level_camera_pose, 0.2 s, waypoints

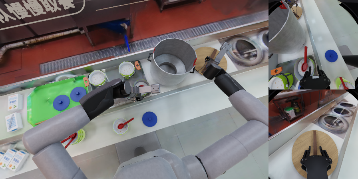R 554 777 507, 46 59 67, 82 0 -57, 40. L 49 759 240, 41 89 20, 6 19 -98, 28. Camera 845, 0 94 34, 100 0 0
R639694377546559567582500443040 L512690310541589520506519402028

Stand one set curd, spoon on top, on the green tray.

R638694377546558567582500443040 L513691310541589519505518402000
